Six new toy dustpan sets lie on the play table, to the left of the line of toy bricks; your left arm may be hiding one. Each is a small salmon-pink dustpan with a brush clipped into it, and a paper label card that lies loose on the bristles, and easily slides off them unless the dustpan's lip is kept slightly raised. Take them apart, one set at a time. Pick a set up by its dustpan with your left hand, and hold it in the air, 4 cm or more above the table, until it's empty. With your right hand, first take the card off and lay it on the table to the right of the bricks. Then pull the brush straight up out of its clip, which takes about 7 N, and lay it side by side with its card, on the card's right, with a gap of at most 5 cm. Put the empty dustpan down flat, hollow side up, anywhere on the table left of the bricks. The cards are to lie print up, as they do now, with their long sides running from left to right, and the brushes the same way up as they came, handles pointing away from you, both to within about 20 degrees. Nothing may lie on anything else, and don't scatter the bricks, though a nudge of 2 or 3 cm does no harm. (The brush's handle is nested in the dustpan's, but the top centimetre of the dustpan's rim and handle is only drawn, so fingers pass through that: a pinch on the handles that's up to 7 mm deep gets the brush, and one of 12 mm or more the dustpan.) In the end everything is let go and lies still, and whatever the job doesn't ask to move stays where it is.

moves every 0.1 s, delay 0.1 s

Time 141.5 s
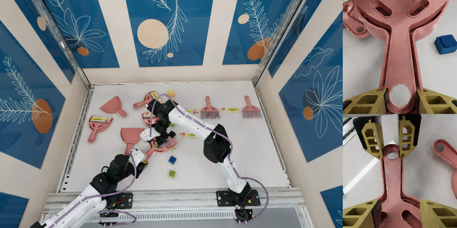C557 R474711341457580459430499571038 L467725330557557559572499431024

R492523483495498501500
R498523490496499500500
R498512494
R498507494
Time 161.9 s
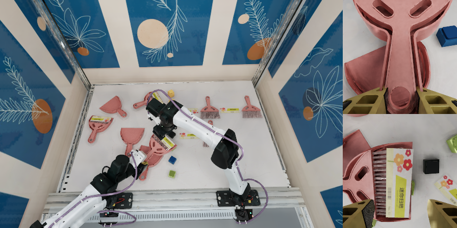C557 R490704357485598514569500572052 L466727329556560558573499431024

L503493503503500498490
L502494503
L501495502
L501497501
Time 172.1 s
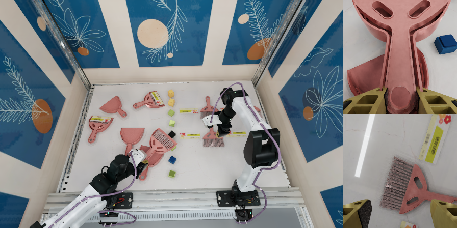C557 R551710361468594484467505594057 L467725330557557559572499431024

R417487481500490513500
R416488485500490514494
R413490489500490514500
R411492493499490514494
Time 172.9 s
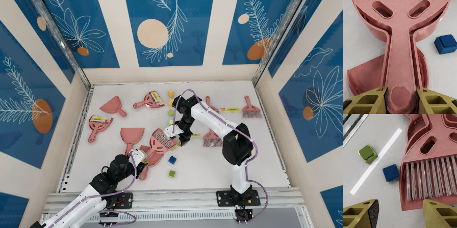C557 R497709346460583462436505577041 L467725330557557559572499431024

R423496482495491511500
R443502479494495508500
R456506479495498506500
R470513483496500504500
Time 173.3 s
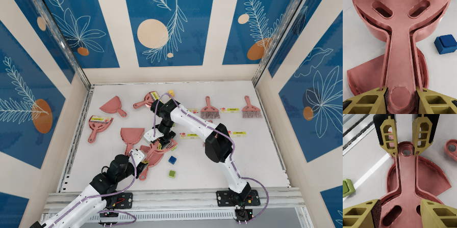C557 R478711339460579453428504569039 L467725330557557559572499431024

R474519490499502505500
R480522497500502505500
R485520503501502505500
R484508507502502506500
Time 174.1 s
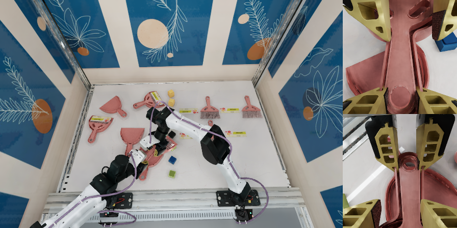C557 R475718336459577452428505569039 L466726330557558559572499431024

R489502505502502504500 L501495502
R490502504502501504500 L501495502
R492501503501500503500 L501495502
R495500501 L501495502
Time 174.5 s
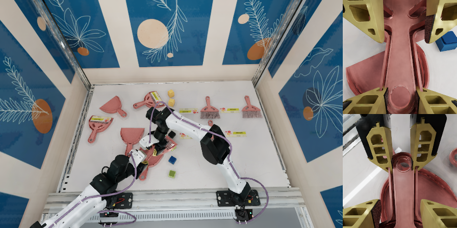C557 R473718337456577453429502570039 L466726330557558559572499431024

R497500499 L501496502
R497498499 L501496502
R497495499 L501497501
R498494499 L501497501
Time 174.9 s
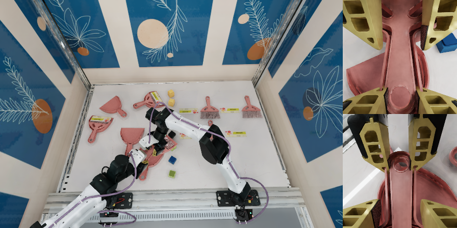C557 R473720337457577453429503570039 L466725330557557559572499431024

R499495500 L500498501
R500497500 L500498501
R501498500
hold
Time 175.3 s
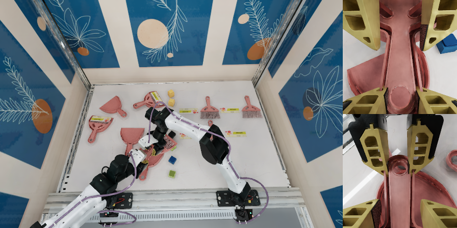C557 R472719337456576453429502570039 L466725330557557559573499431024

hold
hold
hold
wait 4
R501500499500500499461
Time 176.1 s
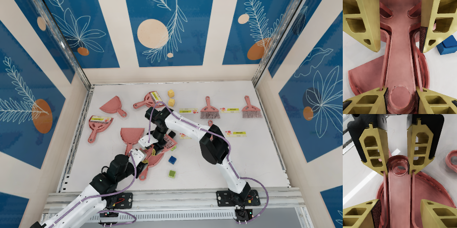C557 R472718337456576453429502570039 L466725330557557560573499431024

R501500500500500500461
R500500500500500500482
R500500500500500500483
R500500500500501500483
R499493499
R498486498
R497477497
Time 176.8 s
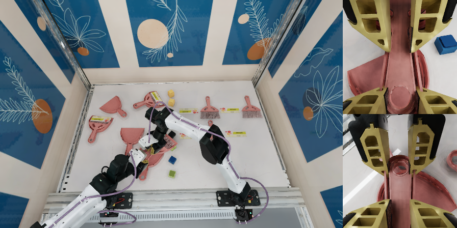C557 R472718337456577453429502570017 L467724330557556559572499431024

R496470496
R502469503500503501490 L498506498
R508470509498505502490 L497511496497499502490
R516473517498507503490 L495515494495499503490
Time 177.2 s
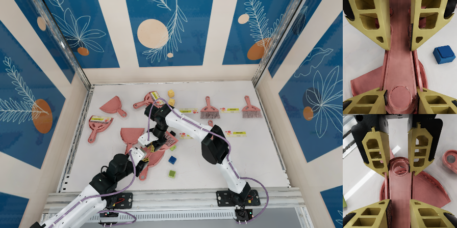C557 R473713338457578455429502570017 L468721332559552562572500431024

R525475526498509502490 L495515494495499503490
R526478526499509501490 L497512495496500502490
R521477520501507502490 L498509497
R511478507502503503490 L499505498
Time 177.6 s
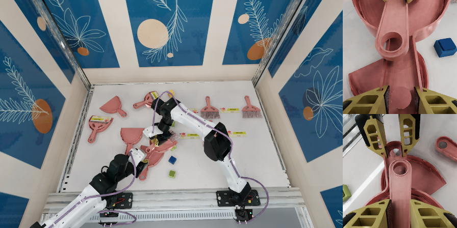C557 R479711346454577456436506577017 L467724330558556560572500431024

R504478499503500504490
R502478497503499504490
R502478497503499504490 L501498501
R502478498503499505490 L501498501
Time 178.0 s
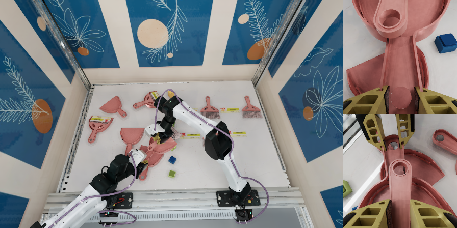C557 R481710347454577456438507578017 L466725330557557559572499431024

R502479498504499505490 L501498501
R501480499504499504490 L501498501
R501486499502500503490 L501498501
R501495500 L501498501
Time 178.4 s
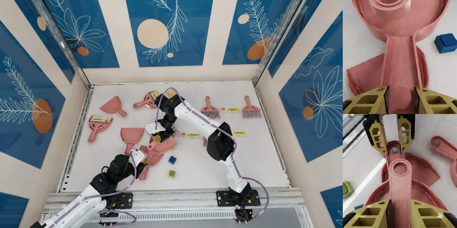C557 R481705347451577458437502577017 L466725330557557559572499431024

R500503500 L501498501
R500505500 L501498501
R500505500 L501498501
R500505501 L501497501
R500505501 L501497501
R500504500 L501498501
R500505500 L501498501
R500504500 L501498501
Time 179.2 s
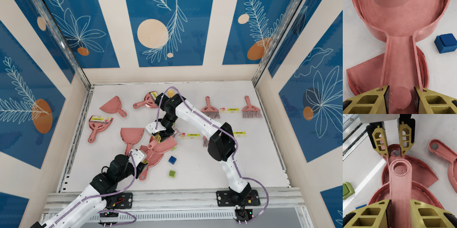C557 R481704346451576458437501577017 L466725330557557559572499431024

R500504500
R500504500
R500504500
R500503501
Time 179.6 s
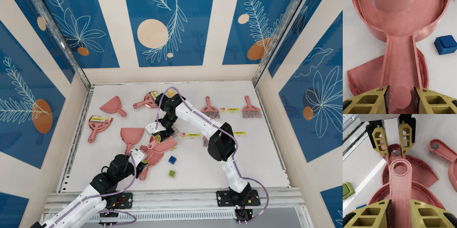C557 R481704346451576458437502577017 L467725330558556559572499431024

R499503501
R499502501
R506501507500503500490
R513499514500506500490
R534498526500515500490
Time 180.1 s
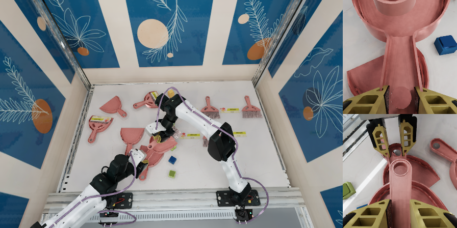C557 R482706346452576457437504578017 L467725330558556559572499431024

R551492538502524502490
R566489539504532504490
R570485538508537506490
R569489533510538507490
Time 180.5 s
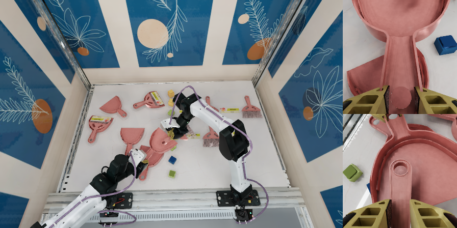C557 R501710354446577465458511590017 L467725330558556559572499431024

R567494533510539506490
R567499536510540506490 L500493504500497501490
R569501537509540505490 L501486509500495501490
R571501537510540504490 L504481531500484501490
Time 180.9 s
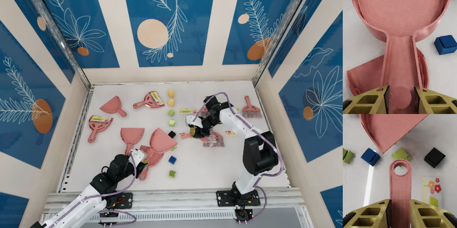C557 R527712358435576492498509600017 L467725330557557559572499431024

R573500537510539503490 L507473553501473501490
R575500536510539502490 L510471575503462500490
R577501536510539501490 L510468589507454499490
R579501534510539500490 L509467594510450497490
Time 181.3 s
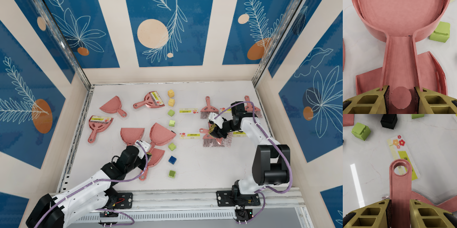C557 R553716365436574521539508591017 L469726342539567563585500448024

R581501534510539499490 L507469593511449497490
R584501534510540498490 L503480577510455497490
R586501535510540497490 L499495560507461498490
R588502535510541496490 L492516532503472500490
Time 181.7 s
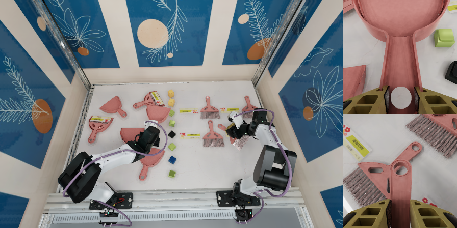C557 R577720370449573546573509568017 L475723369509564576599502487024

R591503535509541495490 L490531515500480501490
R592508534508541495490 L490537497496487502490
R593512533506542495490 L493538489493491502490
R583516529506537494490 L493530487492493502490
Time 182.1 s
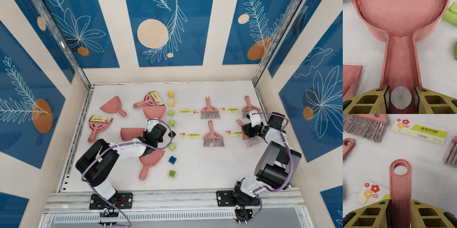C557 R602723377471571564593507535017 L475732374497567574600500503024

R575517527507533494490 L494526486493495503490
R556521522507524493490 L494518488494497503490
R541524518507517493490 L494515488495498504490
R527520514506511493490 L493513489495499505490
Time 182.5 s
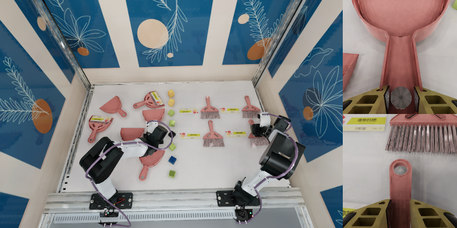C557 R619735381490572569599507507017 L475736373496569572600498507024

R523513513507508493490 L493513490496499506490
R521502513507507492490 L493512490496499506490
R518501509505506493490 L493512490496499506490
R517500506503506494490 L493511491496499506490
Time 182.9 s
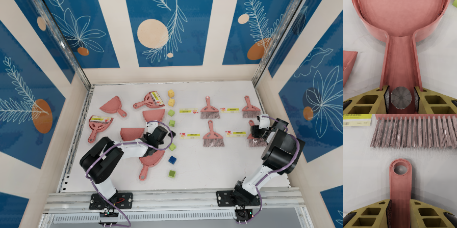C557 R620738383492569572600505506017 L475737372497570571600498507024

R516500506502506495490 L492508493497499505490
R515499506502506495490 L493504496498498504490
R515500505502506495490 L494501499500498503490
R514499504502505496490 L496500500
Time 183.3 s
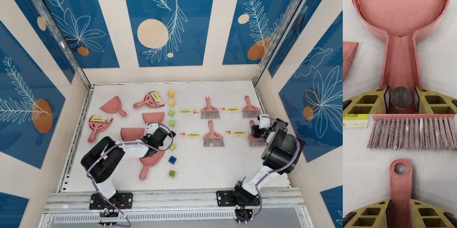C557 R622738383495569573600503504017 L474739370494572569600501508024

R510499503501503497490 L498500500
R507499502501502498490
R504499501
R502499501
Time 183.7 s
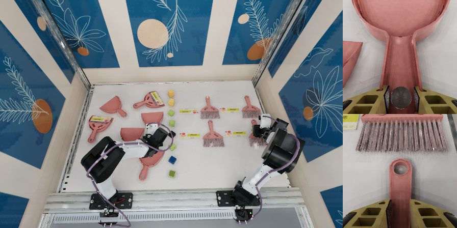C557 R624738384499568573600501501017 L473739370492572569600502508024

hold
hold
hold
R499499501500499500521 L500500500499501500528
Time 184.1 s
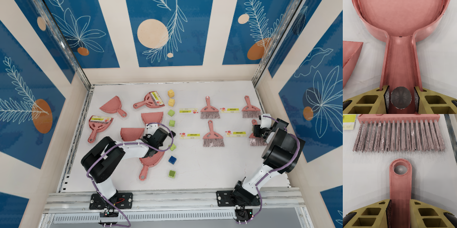C557 R625738384500568573600500500017 L473739370492571569600503509024

R499499501501499500521 L501500500499501500528
R499499501500499500518 L501500500500501500523
L502498502
R499498501 L502497503
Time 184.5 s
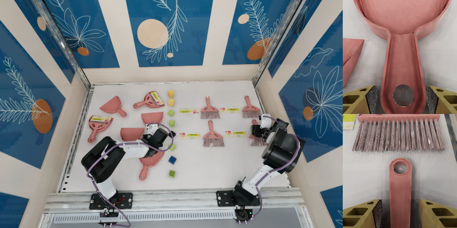C557 R625738384500568573600501500037 L472740369491572569600504509050

R499498501 L502497503
R499498501 L502497502
R499489501 L503489502
R499480501 L503480502
R499464501 L503462502
R500448501 L502444502
R496444500 L503439503
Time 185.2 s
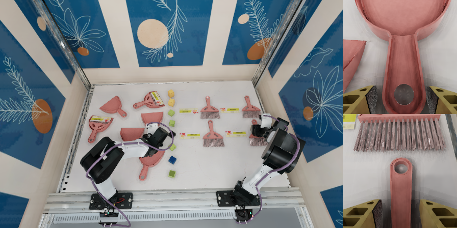C557 R625736384499569572600502500037 L472737370491573568600505508050

R492451498501498499500 L501446500
R468467490495493500500 L492467506499506501500
R448477485490489501500 L486480514499512502500
R427478481486484500500 L480486534501525501500
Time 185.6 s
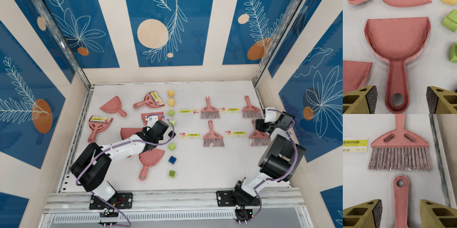C557 R620723384497570572600501503037 L473723373494571570600503505050

R417477478485481498500 L478485551504535499500
R416478474484481496506 L482485562508545496500
R418480471483482495506 L490486566510552494500
R420482469482482493506 L498488569511558493500
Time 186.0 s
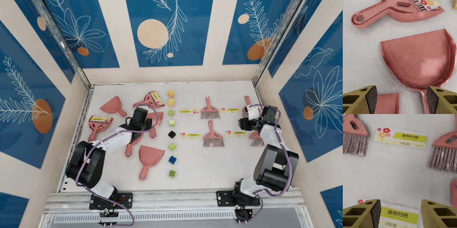C557 R596717381484577562597501523041 L459722387509573568599502485050

R422482468482483492500 L503483572513560491500
R424482467482485492500 L504477568514560490500
R427482466482487491500 L503478558513559490500
R429482466483488490500 L505486539508552491500
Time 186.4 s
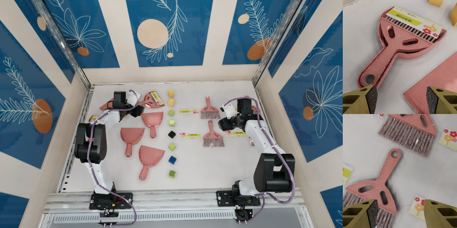C557 R563711375476587543587499550045 L450721418547566559578501438050

R430485467482488489500 L505495523503546491500
R434492467481489487506 L508500503499535491500
R439495467481489486506 L510501493496527491500
R451496469484491486505 L510501483495518492500
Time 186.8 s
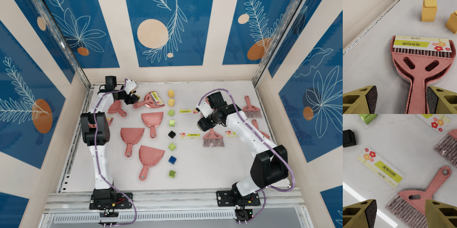C557 R539705370475592530576500565049 L448720430564561546555504417050

R462495472487493487500 L509499484495512493500
R480497476489497488500 L507499485496508493500
R491498480491499490500 L505498490497506493500
R503500484493501491500 L504497493498504493500
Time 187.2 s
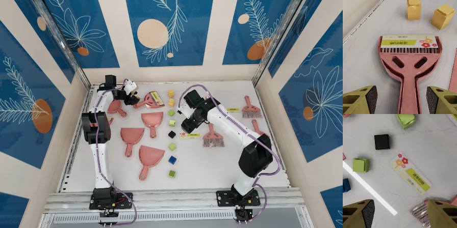C557 R522703366478596519568501573052 L449720427569562538547501412050

R507501486494501493500 L504497494498504494500
R508501488496501494500 L503497495498503495500
R507500490497501495500 L502498497498502496500
R506500491497501495500 L502499498499501497500
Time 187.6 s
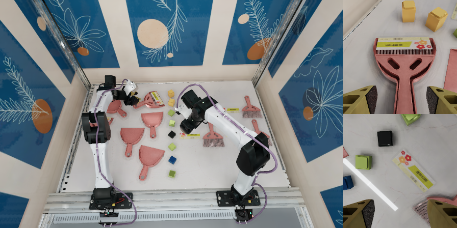C557 R521703365481597517568501573052 L450720426572560535545498410050

R506500491497501495500 L502500499
R505500492497501496500 L501500499
R504500494498501497500
R503500497
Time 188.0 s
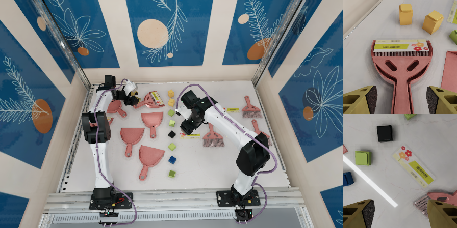C557 R522703363484598515569500572052 L450719426574558534544497410050

hold
hold
hold
hold
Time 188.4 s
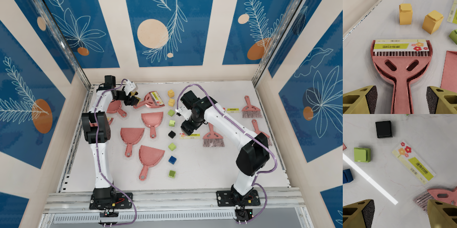C557 R523703362486598514570500572052 L450720425574558534544496410050

hold
L498505501501500502500
L497512500500500503500
L492529498499501506500
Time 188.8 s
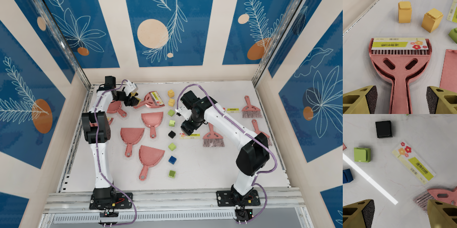C557 R523703362486598514570500572052 L450721425574558533544495410050

L488544496497501509500
L482552495496501513500
L478555493494500515500
L480544493495500514500
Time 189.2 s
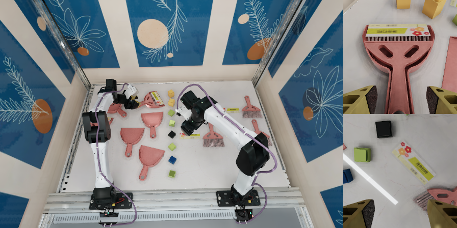C557 R523703362486598514570500572052 L448729424571563531543496410050

L483533493495500512500
L489523494496500509500
L493518494496500506500
L495516494496500505500
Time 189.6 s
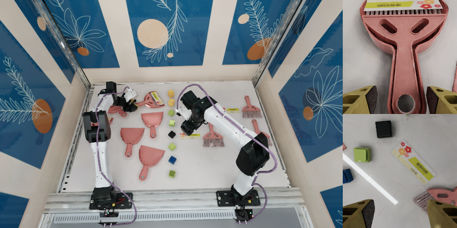C557 R523703362486598514570500572052 L445735424566569531543499410050

L496515494496500504500
L496515493495500504500
L496514493495500503500
L497512494496500503500
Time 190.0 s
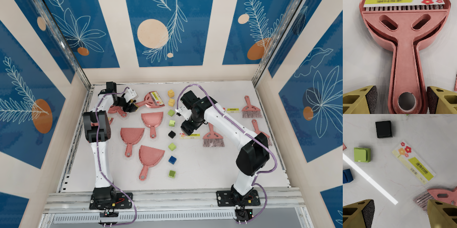C557 R523703362486598514570500572052 L444737423564570530543499410050

L498509496497500502500
L499504497
hold
hold
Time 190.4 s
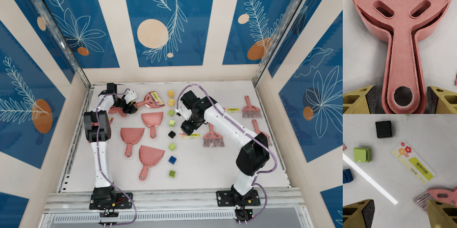C557 R523703362486598514570500572052 L443739422563573528543498410050

hold
hold
L500499500500500499460
L500499501500500499460
L500498501500500499469
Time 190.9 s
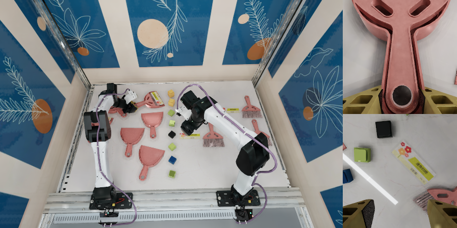C557 R523703362486598514570500572052 L443740422563573528543497410028

L501498501500500499478
L501498501500500499478
L500498501500500499478
L500492501503500494490
L500485500505500489490
L500469500507501486490
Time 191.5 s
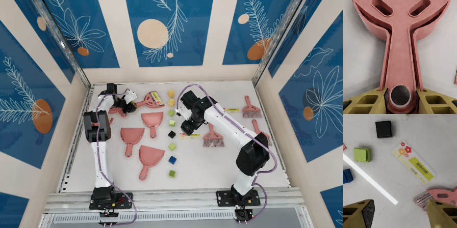C557 R523703362486598514570500572052 L443740421564572528543496410024

L501451502509500486490
L503442496509499489490
L508434490510499489490
L514433480511498491490
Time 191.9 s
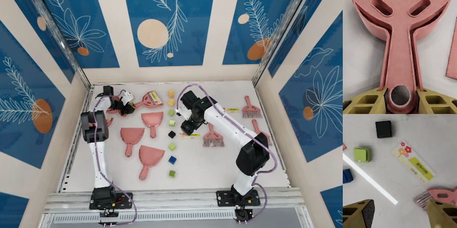C557 R523703362486598514570500572052 L442739418570566527544490411024

L516436475514497493490
L517448469514496494490
L519457467514495495490
L519463466514494496490
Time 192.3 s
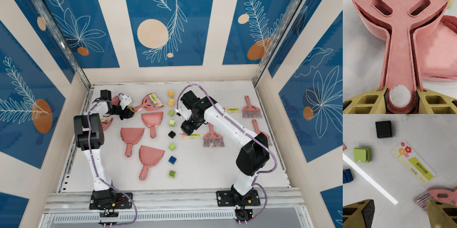C557 R523703362486598514570500572052 L444731404571563530548487413024

L521466464515494498490
L523466462516494499490
L522468460516493500490
R493501499 L521471456516491501490
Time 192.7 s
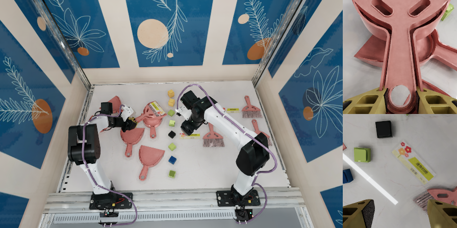C557 R523703362486598514570500572052 L450730385571562534553486416024

R485501498 L520474452515490501490
R466502494 L520475450515489501490
R452502491 L520476450515488500490
R443503490 L518477455515488500490
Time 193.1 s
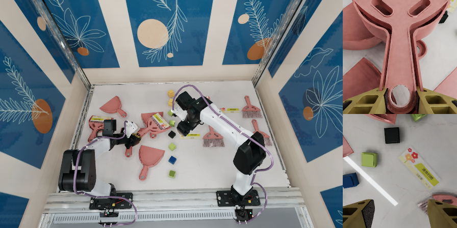C557 R516703362485598514567500574052 L457729361567563540559488420024

R443504489499504499500 L516478459514488499490
R455504491499506499500 L513480467512487498490
R466504493499506498500 L511482469511487498490
R481503495499506497500 L508486470508486498490
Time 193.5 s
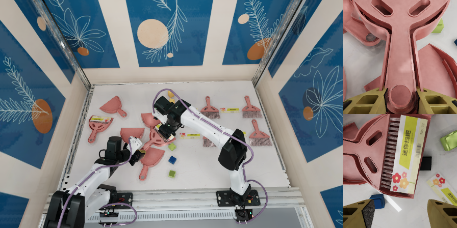C557 R495704358482597514565501576052 L463728342563561548563495422024

R489502498499506497500 L506491469505486498490
R499502499499505497500 L501494479503486498490
R504503499499505497500 L496496489502486498490
R506503499499504497500 L493495502503486498490
